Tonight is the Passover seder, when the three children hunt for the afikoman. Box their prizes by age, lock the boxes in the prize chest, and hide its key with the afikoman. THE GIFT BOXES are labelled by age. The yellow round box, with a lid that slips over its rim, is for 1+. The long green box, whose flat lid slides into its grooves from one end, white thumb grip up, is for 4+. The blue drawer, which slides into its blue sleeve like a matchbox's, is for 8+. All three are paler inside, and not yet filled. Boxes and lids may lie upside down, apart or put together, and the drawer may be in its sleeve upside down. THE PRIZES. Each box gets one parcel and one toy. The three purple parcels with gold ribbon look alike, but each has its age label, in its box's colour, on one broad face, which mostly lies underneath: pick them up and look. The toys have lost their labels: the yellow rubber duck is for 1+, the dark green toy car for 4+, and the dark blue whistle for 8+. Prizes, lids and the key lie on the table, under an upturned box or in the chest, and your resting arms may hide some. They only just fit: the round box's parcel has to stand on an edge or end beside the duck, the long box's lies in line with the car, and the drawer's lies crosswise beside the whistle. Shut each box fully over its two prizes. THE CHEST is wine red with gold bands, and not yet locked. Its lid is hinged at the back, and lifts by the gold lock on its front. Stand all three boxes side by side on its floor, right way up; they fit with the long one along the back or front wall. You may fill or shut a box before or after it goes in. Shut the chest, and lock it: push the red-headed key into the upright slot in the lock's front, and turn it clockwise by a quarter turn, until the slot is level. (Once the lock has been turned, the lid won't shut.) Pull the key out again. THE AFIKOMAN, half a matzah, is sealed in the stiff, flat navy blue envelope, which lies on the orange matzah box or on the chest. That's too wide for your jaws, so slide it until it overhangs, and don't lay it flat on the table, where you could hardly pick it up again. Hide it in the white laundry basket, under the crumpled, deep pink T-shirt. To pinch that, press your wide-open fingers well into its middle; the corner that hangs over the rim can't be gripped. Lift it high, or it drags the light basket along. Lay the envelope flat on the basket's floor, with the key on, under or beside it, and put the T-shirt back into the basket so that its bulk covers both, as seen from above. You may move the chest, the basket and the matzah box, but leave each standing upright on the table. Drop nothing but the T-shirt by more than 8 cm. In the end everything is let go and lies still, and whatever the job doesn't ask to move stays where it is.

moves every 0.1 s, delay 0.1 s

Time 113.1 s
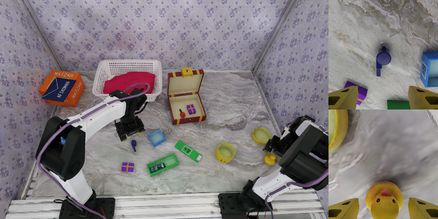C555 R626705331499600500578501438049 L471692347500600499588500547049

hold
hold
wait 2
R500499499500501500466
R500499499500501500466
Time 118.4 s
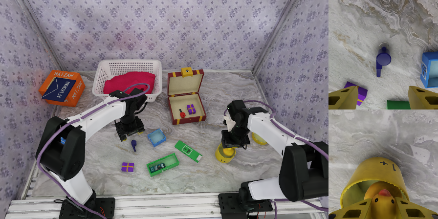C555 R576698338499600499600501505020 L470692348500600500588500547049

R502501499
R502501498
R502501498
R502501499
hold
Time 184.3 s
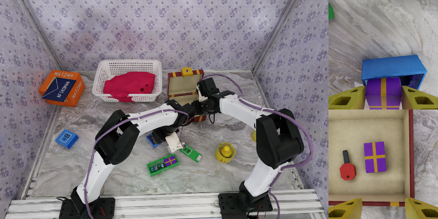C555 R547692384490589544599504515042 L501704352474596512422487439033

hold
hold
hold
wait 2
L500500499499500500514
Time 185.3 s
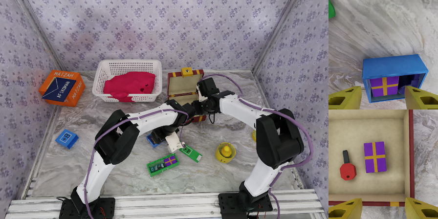C555 R547692384490589544599504515042 L501704352474596513422487439042

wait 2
L500489496498500502500
L499479492497500503500
L503463490497500503500
L505452487498500503500
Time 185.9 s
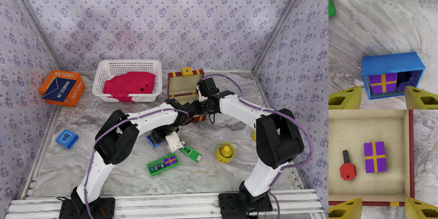C555 R547692384490589544599504515042 L501703352474596512422486439042

L509454489499500502500
L505469487498500502500
L499484487497499503500
L495496488496499505500
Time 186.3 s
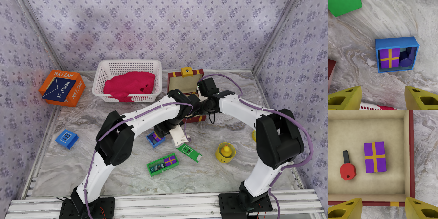C555 R547692384490589544599504515042 L505690352476596514421489439042

L496497490497499504500
L499497492498499502500
L500496493
L501496494
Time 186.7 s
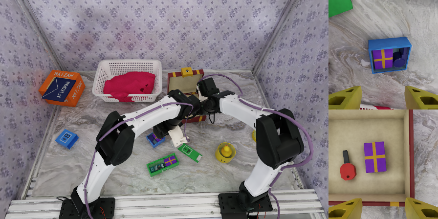C555 R547692384490589544599504515042 L503690351473596512422486439042

L501497495
L501499497
hold
hold
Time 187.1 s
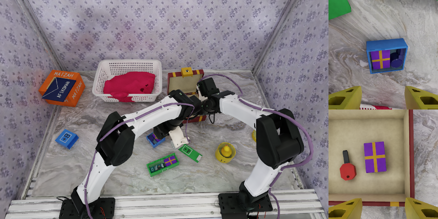C555 R547692384490589544599504515042 L503689350473596511422485439042

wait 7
L493499497503496496500
L486497494505491491500
L478495481508475480532
L480483475514461466532
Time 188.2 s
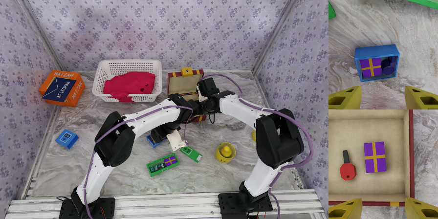C555 R547692384490589544599504515042 L499693345470595507425482436049

L489477472516448456516
L499480473515440450500
R496506505501501496500 L506489473508438449500
R492513510503502492500 L507495471502438449500
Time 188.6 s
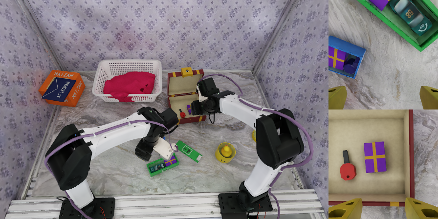C555 R547692384490589544599504515042 L489690331496599511460508409073

R485519511502501491500 L507494469496441449500
R480525513501500490500 L507491468493444449500
R485518514502501494500 L507490475494458457500
R492507515504503497500 L506491483496470465500
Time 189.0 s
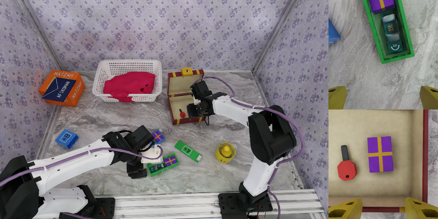C555 R543698383496591542598496518042 L483693316526596514520509402073

R497500514504504499500 L512491494499483476500
R497499513504503499500 L514491501501491483500
R496500513504503499500 L517489507503496487500
R497501511503503499500 L515490508504498488500
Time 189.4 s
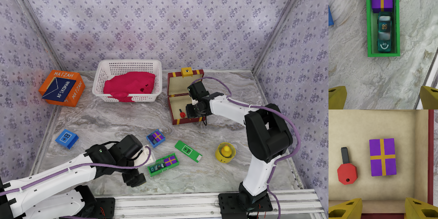C555 R543699384497590543598495517042 L482693311538591516539500408073

R497502509503502499500 L514491507505499490500
R497502505 L512491508505499490500
R498501502 L511491508505499491500
R498500501 L510491507505500493500
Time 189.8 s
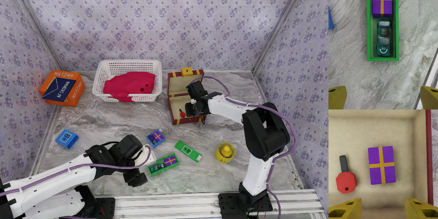C555 R542699387499589545599493515042 L483693312541590517540499408073

L508493506504500495500
L504496504502500497500
L502498502
hold
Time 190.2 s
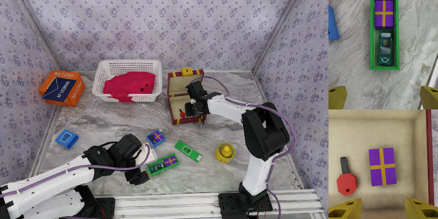C555 R542699387499589546599493515042 L486691313546587520540500408073

hold
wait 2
R499507505500500501505
R498513510500499502505
R499516511
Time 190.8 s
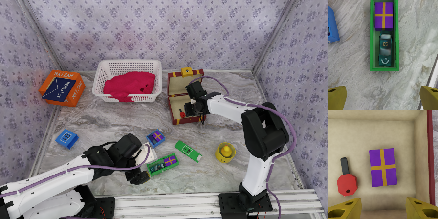C555 R542700388499589546599493515045 L486690313546586520540500408073

R500515510
R499511509
R500510510
R502511509500499502500
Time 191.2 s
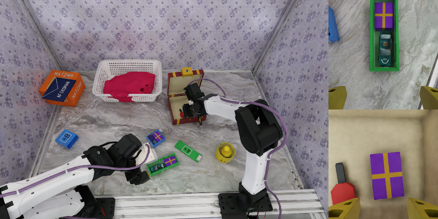C555 R541705390499589546599493515046 L486690313546586520540500408073

R503511508499499501500
R503508505
R503506502
R504507499
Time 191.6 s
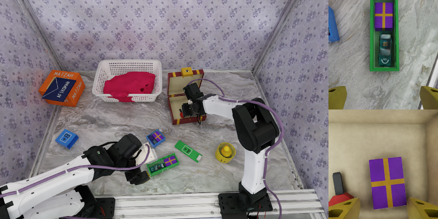C555 R540707392499588547599494514046 L486690313546586520540500408073

R504507499
R504507499
R504507499
R504507498
R503505497
R500500497
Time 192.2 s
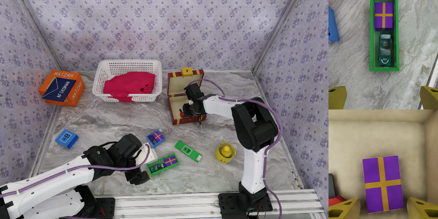C555 R542708393499589546599493514046 L486690313546586520540500408073

R499499497
R499499498
R500498498
R500498498
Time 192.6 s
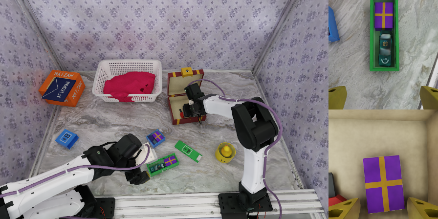C555 R541709392498589545599494516046 L486691313546586520540500408073

R500499498
R500499498
R500498498
R500498498
R500498499
R500497499
R500497500
R499497500
R499496500
R500496500
R500496504500497502500
R499497507500493502500
R498498506500494502500
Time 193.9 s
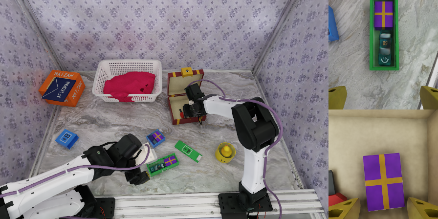C555 R541709392498589545598494517046 L486691313546587520540500408073

R500498506501496501500
R499498506
R499497506
R500497506
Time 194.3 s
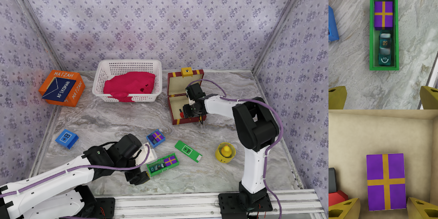C555 R541709392495590544598495521046 L486691313546587520540500408073

R500497506
R500497506
R500497506
R499497506
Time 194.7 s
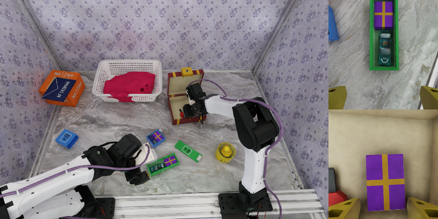C555 R541709392495590544598495521046 L486691313546587520540500408073

R498497505
R498498504
R499499503
hold
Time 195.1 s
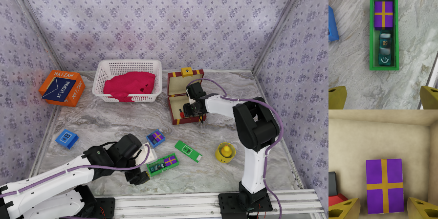C555 R541708393494589545598495521046 L486691313546587520540500408073

hold
hold
R500501500499500500479
R500501500499500500479
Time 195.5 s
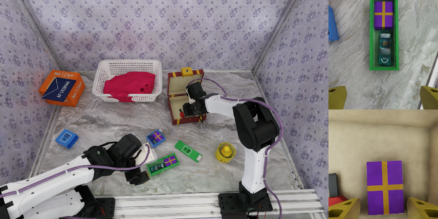C555 R541708393494589545598495521046 L486691313546587520540500408073

R500502499499500500489
R501504498499500500492
R501504497499500500492
R501504497499500500492
R501504497
R501504498
R503493490496500499490
R505483483494501498490
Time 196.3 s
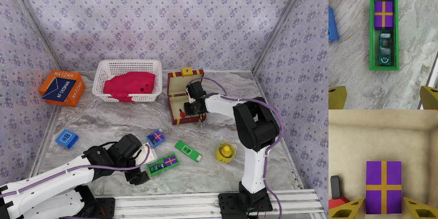C555 R541707394493589546598496521034 L486691313546587520540500408073

R507467469488503500490
R507450457484505503490
R512442441471517514490
R518442426459528522490
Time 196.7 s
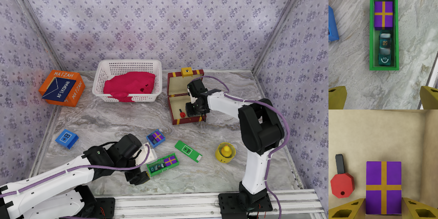C555 R542701387494593536598499520034 L486691313546587520540500408073

R525453420450538527490
R527462414444542528490
R522470415443543529490
R516471419445544530490
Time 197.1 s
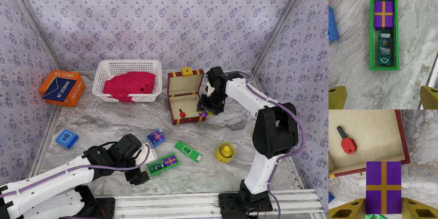C555 R552687374476597504595524481034 L486691313546587520540500408073

R514475424448545532490
R512479427450546533490
R512486426452547535490
R511488430455547536490
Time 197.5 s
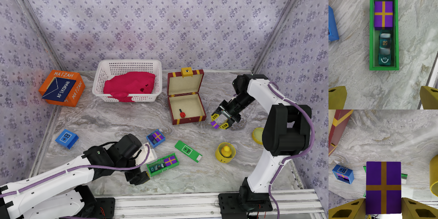C555 R562684360450585483571529436034 L486691313546587520540500408073

R509489437461545535490
R508489445466543533490
R500493460474530525490
R494497472481518517490
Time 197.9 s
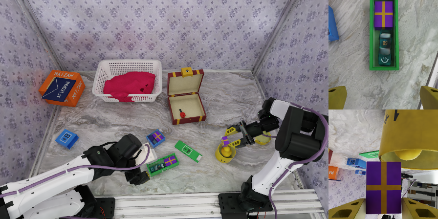C555 R573689340418557490519511402034 L486691313546587520540500408073

R488494484487508512490
R488492488490504509490
R489492490491503508490
R490492490491502507490
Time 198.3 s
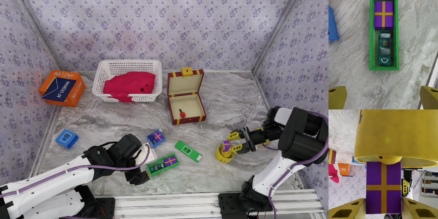C555 R573689337414551495510506401034 L486691313546587520540500408073

R490492489490502507490
R490492489490502507490
R491492489490502506490
R493492491491501506490
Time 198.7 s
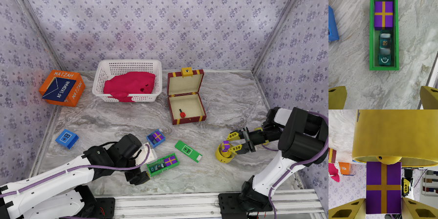C555 R572689337413549495508506401034 L486691313546587520540500408073

R494492492492501505490
R495493494493501504490
R497495496496500502490
R498497497
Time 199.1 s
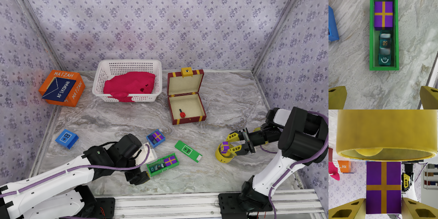C555 R571688335411546494507500400033 L486691313546587520540500408073

R500498499
R500499500
R500500500
hold
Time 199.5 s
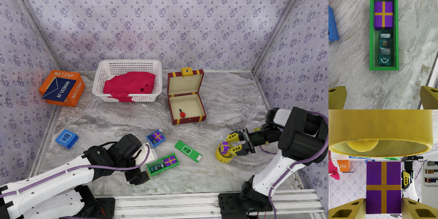C555 R571687334411545493507498400033 L486691313546587520540500408073

hold
R502501502
R502501503501500498490
R502501503
R502501503
R502501503
R502501503
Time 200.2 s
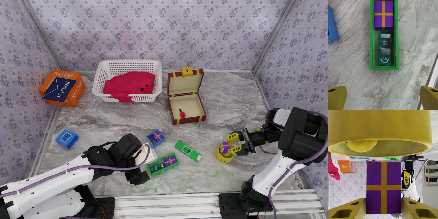C555 R571687334411545493506497400033 L486691313546587520540500408073

R502501503
R502501503
R502501503502499498490
R502501503
R502501502
hold
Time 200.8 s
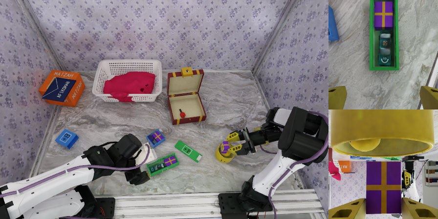C555 R571687335411545493506497400033 L486691313546587520540500408073

hold
hold
R501507501502499499490
R502513501502500498490
R501517501
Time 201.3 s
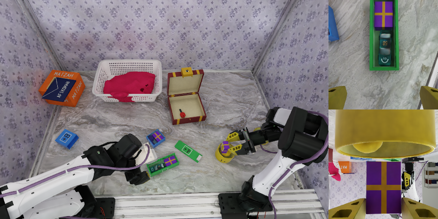C555 R571688336412546494507499400033 L486691313546587520540500408073

R500520499
R499521496
R498522494497500501490
R498522493497499501490
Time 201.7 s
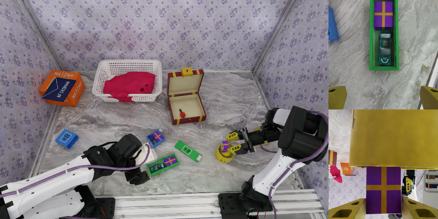C555 R572691337412547496506502400033 L486691313546587520540500408073

R498525491496498500490
R499525491496498499490
R499524491497498498490
R499524491498497497490
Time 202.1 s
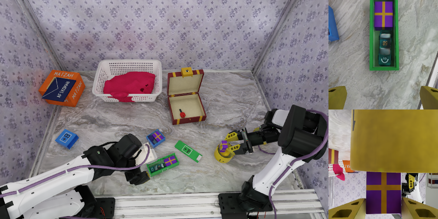C555 R571691338410544497504501400033 L486691313546587520540500408073

R498524491498497497490
R499524491498496496490
R499523492498496496490
R500522492499496496490
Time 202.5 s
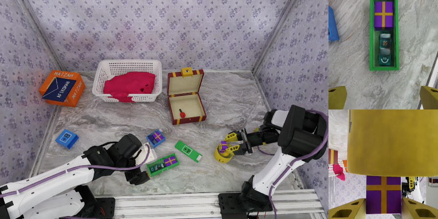C555 R570691337410544497503500400033 L486691313546587520540500408073

R501521493499497496490
R501516494499498498490
R499510493
R499506494497500501490
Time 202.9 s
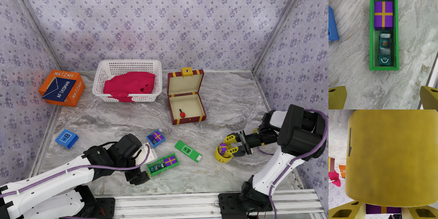C555 R571696336412548494507501400033 L486691313546587520540500408073

R499502496
R499500498
hold
hold
